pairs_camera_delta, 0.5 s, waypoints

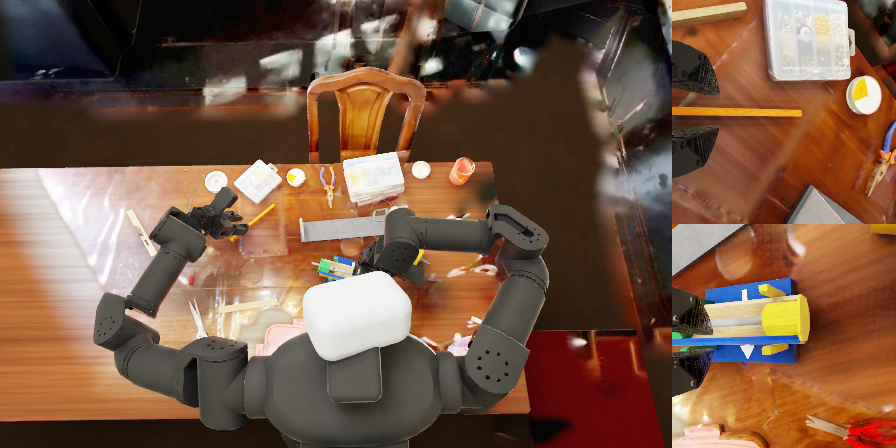R 54 159 1226, -26 32 91, -26 89 -38, 12. L -305 -4 1342, 37 -3 93, 67 70 -24, 28. Camera 1325, 0 -33 -94

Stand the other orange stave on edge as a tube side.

R: position x=+0 y=+0 z=+0 grip=-1 | L: position x=+16 y=-1 z=+36 rotation rx=+0.0 ry=+0.1 rz=+0.0 grip=-2
